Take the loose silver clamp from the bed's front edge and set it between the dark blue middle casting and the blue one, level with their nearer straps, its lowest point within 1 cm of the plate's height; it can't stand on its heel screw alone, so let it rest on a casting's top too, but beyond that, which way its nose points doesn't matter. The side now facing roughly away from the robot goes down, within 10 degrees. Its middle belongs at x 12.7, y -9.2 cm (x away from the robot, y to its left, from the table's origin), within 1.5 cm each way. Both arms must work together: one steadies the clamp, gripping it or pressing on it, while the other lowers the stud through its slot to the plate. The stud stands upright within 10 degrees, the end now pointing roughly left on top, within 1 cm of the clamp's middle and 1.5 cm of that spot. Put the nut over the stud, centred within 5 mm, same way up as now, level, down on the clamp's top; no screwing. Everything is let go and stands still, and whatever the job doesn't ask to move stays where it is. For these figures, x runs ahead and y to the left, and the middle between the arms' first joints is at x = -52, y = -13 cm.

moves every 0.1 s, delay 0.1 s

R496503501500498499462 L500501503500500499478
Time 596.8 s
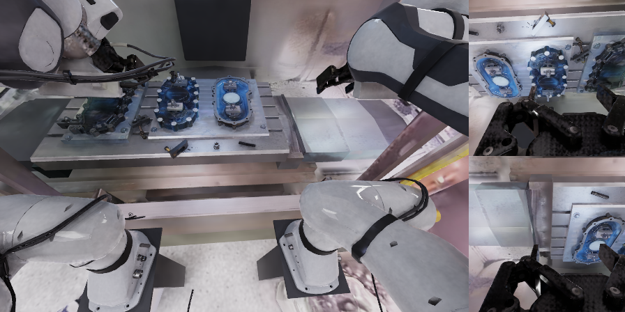C554 R580585371496589545400500491087e575538222 L433579362497586551400499495087e421538210

R491505501500496498462 L499503506500500499478
R480512503500490496464 L499505513499500497480
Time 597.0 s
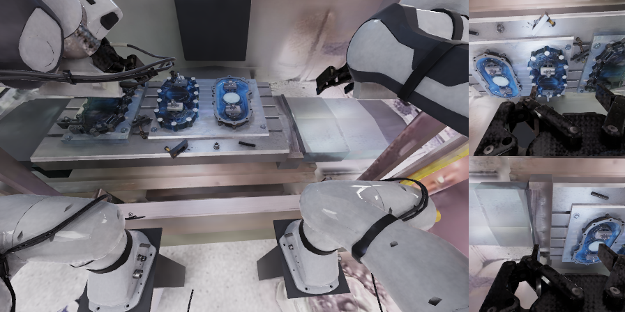C554 R579585371496590544401501489081e576538222 L433579362497586551400500494080e421538211

R472517504500485494474 L498507518499500496490
R459525506499480492483 L498508525498500494500
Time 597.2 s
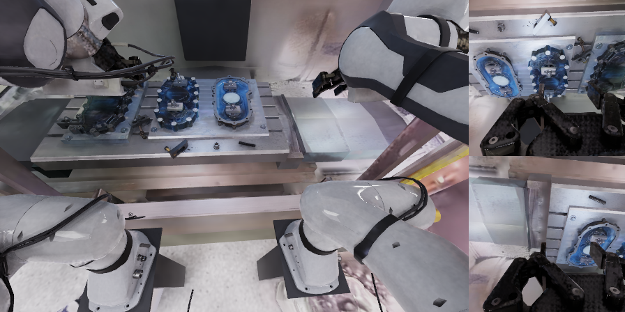C554 R574588371495590544402505480062e578537223 L433580365499587550400502494066e421535213

R452529508498476491492 L497510528498499494500
R447532509497474491500 L497512534498499493500
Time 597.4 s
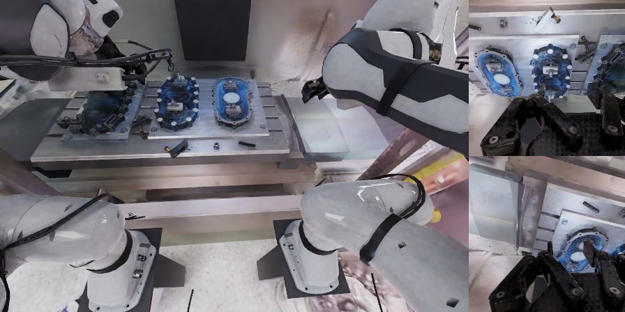C554 R565593372494591542407510464050e582534226 L432582370502587549400506494065e421530219

R448531509497474491500 L497513537498499492500
R447531508496474492500 L497514539498500491500
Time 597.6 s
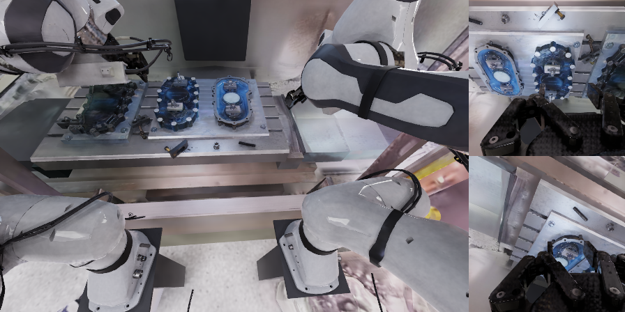C554 R554600374492592538417515446050e586529233 L431585377506588548401511492065e420524227

R446531508495474493500 L498514539498500491500
R446531510495474494500 L498514539498500491500
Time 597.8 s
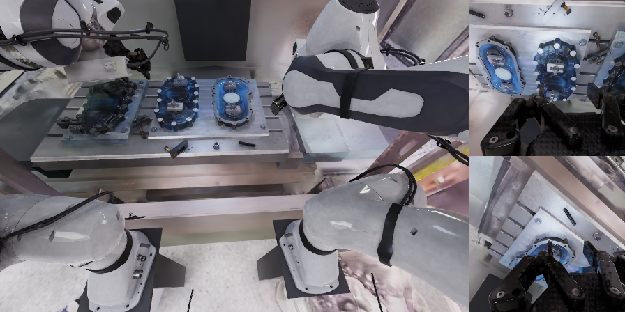C554 R543607375491594534430518431050e588523242 L431588385511588546402517491065e419519236

R446531510495474495500 L497514538497500491500
R446531508494474496500 L497513539497500491500
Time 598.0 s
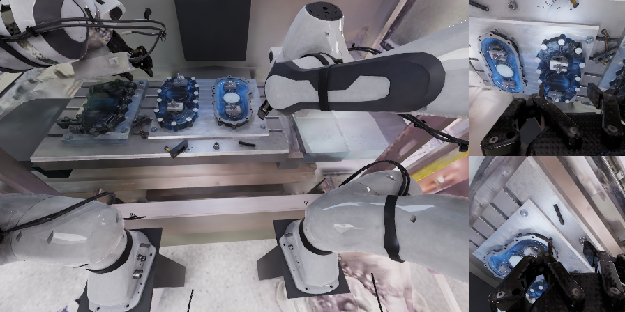C554 R532614376490595528446518418050e586517255 L430592392516588544403523491065e417515246

R446531508493474496500 L497513539498499491500
R446530509493474497500 L498513539498499491500
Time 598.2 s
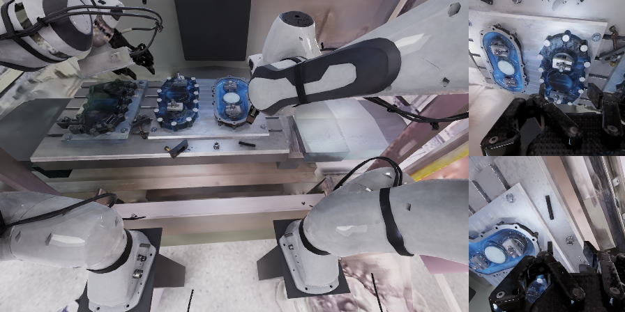C554 R521620377488597522464516408050e583513268 L429594400521588543405528489065e416512257

R446531509493474498500 L497514539498500492500
R446531509494474499500 L497512537498500492500
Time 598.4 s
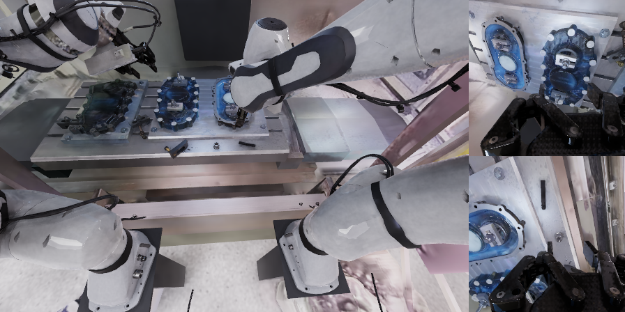C554 R510627379487598514483512402050e576511281 L429597408526587542407534488065e416511266

R445531509494474499500 L498512534498500492500
R445531508494474500500 L499510528499500493500
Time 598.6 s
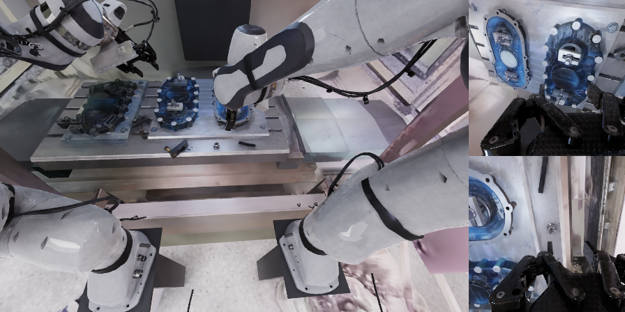C554 R499634380486599508503508400050e568511292 L428600415531586540409539487065e416511276

R446531508493474501500 L498508524499500495500
R445531508493473502500 L499505517499500496500
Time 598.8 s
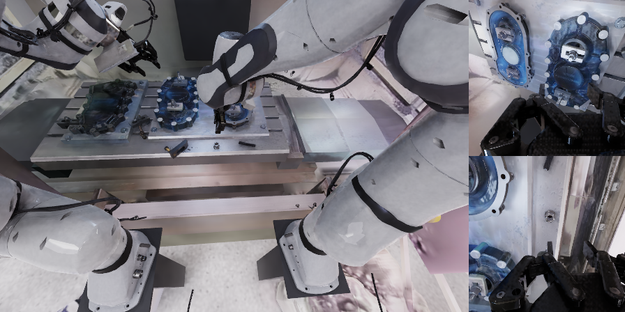C554 R488640382486599501522504403050e558514301 L427602420534585540410542486065e418511282

R444531508494473503500 L500503513499500497500
R445530508495474503500 L500502508
